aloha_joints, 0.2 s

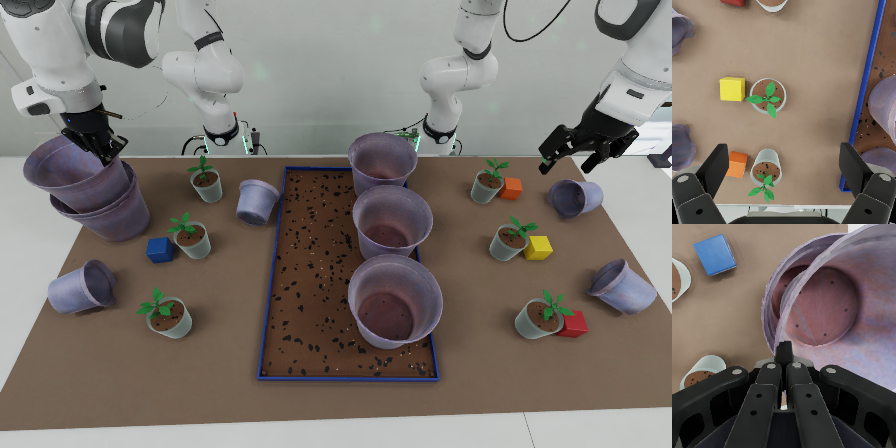R joints -14 -23 1 -129 -11 107 4, 423 -537 260, -3 -19 -98, -21 -96 19, 2. L joints 5 -2 -5 -93 -3 92 2, 553 437 340, -1 -3 -100, 3 -100 3, 88. Camera 1003 -44 802, -58 4 -81, 4 100 2
[0.096, -0.036, -0.093, -1.621, -0.044, 1.610, 0.034, 1.00, -0.240, -0.398, 0.025, -2.250, -0.196, 1.869, 0.066, 0.03]

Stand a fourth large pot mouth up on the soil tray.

[0.096, -0.036, -0.093, -1.621, -0.044, 1.610, 0.034, 1.00, -0.230, -0.387, 0.019, -2.086, -0.177, 1.713, 0.011, 0.00]
